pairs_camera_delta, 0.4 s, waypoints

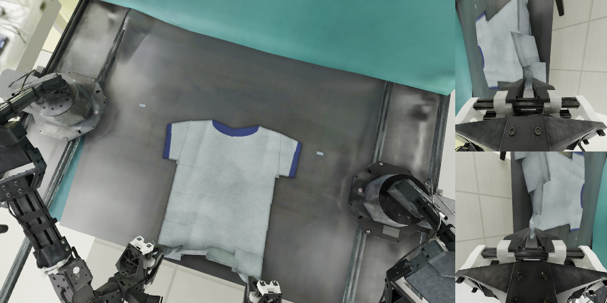R 54 322 681, -23 -38 90, 24 -91 -33, 12. L -167 253 695, 50 -19 84, -25 91 35, 12. Camera 804, 1 -23 -97

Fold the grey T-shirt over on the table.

R: position x=+1 y=+0 z=-4 rotation rx=+0.3 ry=-0.3 rz=+0.0 grip=-12 | L: position x=-2 y=+0 z=-4 rotation rx=-0.1 ry=+0.4 rz=+0.1 grip=-12
